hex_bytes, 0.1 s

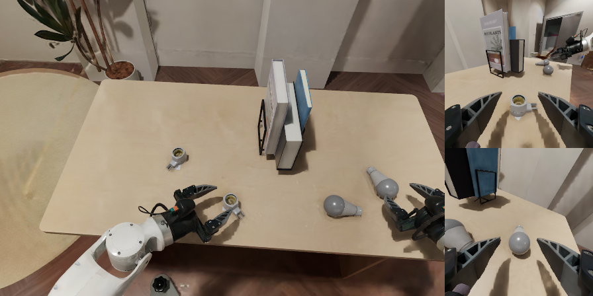R 469 686 325, -17 45 88, 92 -25 31, 73. L -5 689 301, 80 25 54, 56 0 -83, 66. Camera 770, 0 83 56, 100 0 0

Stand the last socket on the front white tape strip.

done
